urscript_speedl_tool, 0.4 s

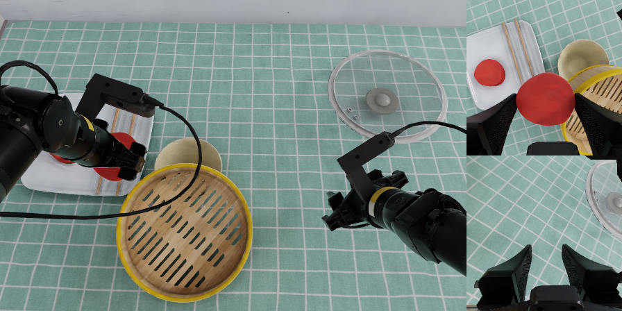R 197 605 264, -14 80 58, 85 -21 48, 46. L -193 527 292, 8 94 33, 94 5 -35, 84. Camera 683, 0 88 48, 100 0 0

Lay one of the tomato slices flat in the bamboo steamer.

speedl(in_tool([0.000, 0.000, 0.000, 0.00, 0.00, 0.00]), a=5) # right
rq_move(138) # right
speedl(in_tool([-0.021, 0.135, -0.030, 0.05, 0.13, 0.00]), a=5) # left
rq_move(82) # left
